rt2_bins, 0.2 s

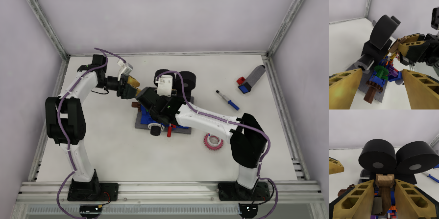R 357 3 207, 86 -11 -50, -11 -99 3, 34. L 392 123 185, 3 -93 -37, -85 -22 48, 80. Camera -159 -4 966, 49 2 -87, 0 -100 -2

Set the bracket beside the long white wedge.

0 128 128 128 129 128 128 255 128 128 128 128 128 128 35
